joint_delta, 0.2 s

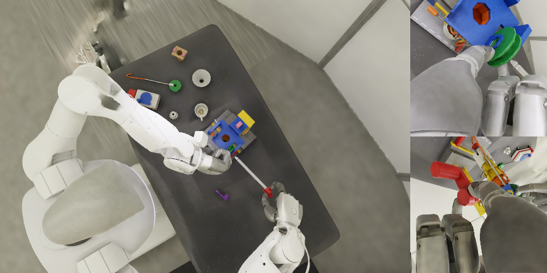R joints 112 -52 -27 69 -69 20 24, 562 -225 277, -9 49 -87, -98 -19 -1, 18, tips -46 -85 193, -44 -110 193, -23 -77 97, -4 -81 91, 15 -88 82. L joints 131 -18 -36 102 -127 15 0, 497 -34 288, 76 18 -63, 23 -97 0, 14, tips -41 86 194, -40 108 193, -21 75 100, -1 76 94, 18 83 84. Camera 385 -87 1322, 8 14 -99, 87 -50 0

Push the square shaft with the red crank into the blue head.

R500500500499500502499482t500500500i500500500 L500500500500500500500486t500500500i500500500
